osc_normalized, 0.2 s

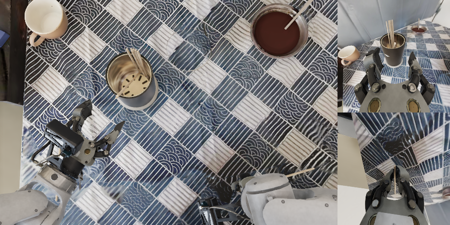R 190 -171 66, -1 0 -100, 96 28 -1, 3. L 365 145 186, 83 -53 -17, -54 -84 -1, 71. Camera 292 -6 866, 11 2 -99, 0 -100 -2

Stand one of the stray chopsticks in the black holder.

[-0.005, -0.004, -0.009, -0.002, 0.004, -0.001, 1.00, 0.000, 0.000, 0.000, 0.000, 0.000, 0.000, -0.16]
